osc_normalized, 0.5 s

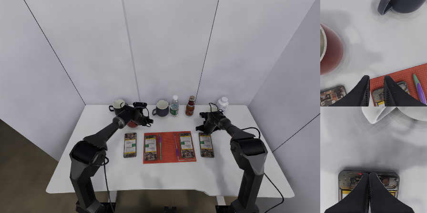R 425 -249 23, 17 0 -99, 1 -100 1, 0. L 435 128 109, 39 -16 -91, -20 -98 8, 16. Camera -87 7 853, 66 3 -75, 2 -100 -2

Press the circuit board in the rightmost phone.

[-0.001, -0.001, 0.003, 0.000, 0.003, 0.000, 1.00, 0.263, 0.336, 0.108, -0.060, -0.285, -0.219, 0.33]
